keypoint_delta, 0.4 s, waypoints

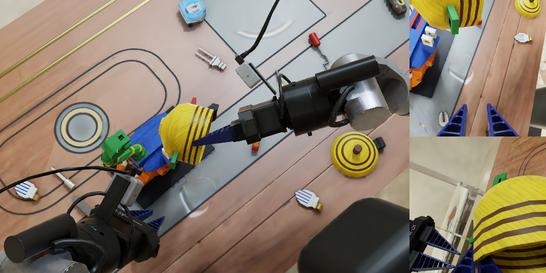R -12 930 327, -96 20 -18, 9 87 48, 5. L -84 952 201, 48 73 49, 84 -22 -50, 23. Camera 1201, 0 94 34, 100 0 0

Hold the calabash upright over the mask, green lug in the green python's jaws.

R488473487507548527515540516 L546494500468519506481496512
